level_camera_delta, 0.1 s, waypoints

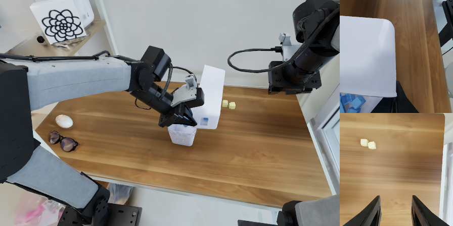R 271 353 399, 5 91 41, 99 0 -13, 40. L 35 412 350, 72 69 -9, -13 1 -99, 1. Camera 550, -5 73 69, 100 7 0

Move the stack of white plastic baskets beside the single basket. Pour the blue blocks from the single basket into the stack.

R501500500500501499499 L498500497500501499499
